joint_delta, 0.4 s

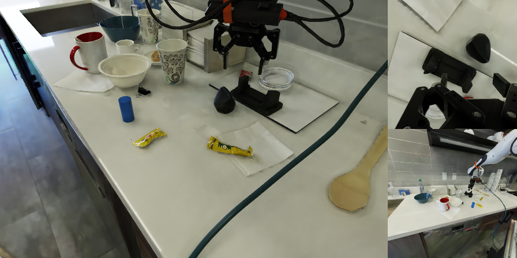R joints 11 32 -35 -102 24 129 -42, 627 -225 102, 5 -1 -100, -14 99 -1, 78. Camera 69 -422 387, 67 40 -63, 51 -86 -1

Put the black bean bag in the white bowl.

R517446504429464507464499
